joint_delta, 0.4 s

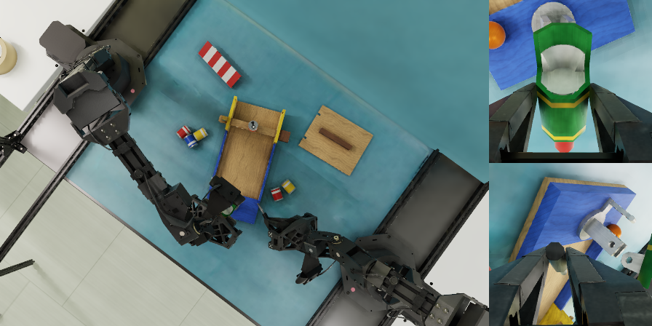R joints 5 -8 63 -54 -14 -74, -61 -141 76, -24 67 -71, -63 45 64, 11. L joints -21 29 -11 18 68 -117, -122 -26 103, 24 -18 -95, -2 -98 18, 33. Camera -27 -23 1068, 5 3 -100, 59 -81 0

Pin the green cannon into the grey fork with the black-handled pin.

R393630461372247314489 L500500499500500500467
